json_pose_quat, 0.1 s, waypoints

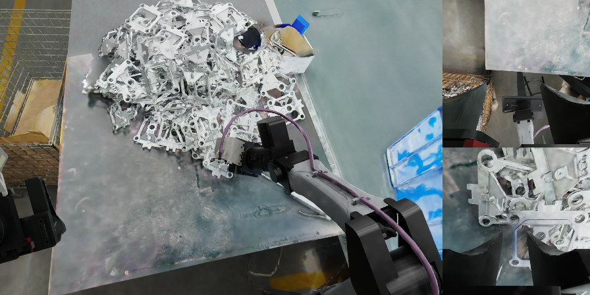R 411 -134 51, 50 52 -70, 86 -40 32, 38. L 270 279 304, 47 1 -88, 2 -100 0, 87. Camera 124 -4 763, 43 -11 -90, -25 -97 0
{"right": {"position": [0.411, -0.134, 0.051], "rotation": [0.067, -0.742, -0.545, -0.384], "gripper": 0.038}, "left": {"position": [0.270, 0.279, 0.304], "rotation": [0.002, -0.970, -0.012, -0.242], "gripper": 0.087}}

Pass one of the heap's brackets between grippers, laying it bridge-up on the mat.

{"right": {"position": [0.411, -0.136, 0.049], "rotation": [0.057, -0.747, -0.542, -0.380], "gripper": 0.000}}
